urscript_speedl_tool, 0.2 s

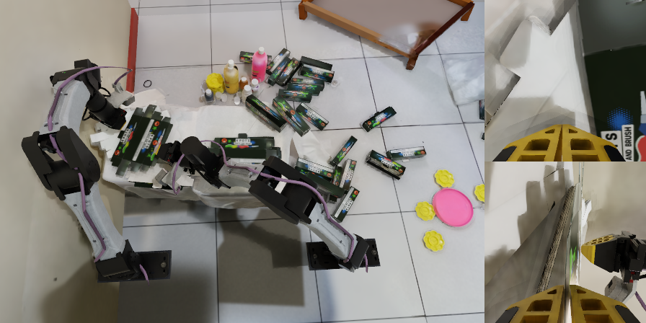R -261 804 290, -91 30 28, -29 -95 9, 4. L -412 819 396, 4 100 -1, 88 -4 -47, 0. Camera 846, 0 95 31, 100 0 0

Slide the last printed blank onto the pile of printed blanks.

speedl(in_tool([-0.004, 0.025, -0.052, -0.03, 0.00, -0.01]), a=5) # right
rq_move(255) # right
speedl(in_tool([0.000, 0.000, 0.000, 0.00, 0.00, 0.00]), a=5) # left
rq_move(255) # left
